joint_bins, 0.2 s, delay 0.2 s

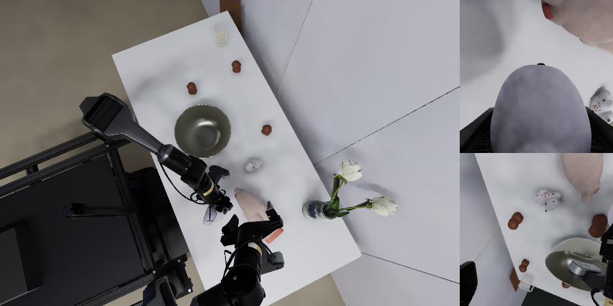R joints 1 79 -72 31 64 78, 333 -196 289, 38 48 -79, -91 5 -41, 99. L joints -55 119 -87 -19 36 -76, 250 -131 114, 5 -48 -87, 53 -73 44, 60. Camera 279 -163 953, 10 21 -97, 91 -41 0

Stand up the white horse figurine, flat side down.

128 128 128 128 128 128 255 129 144 111 111 149 124 49
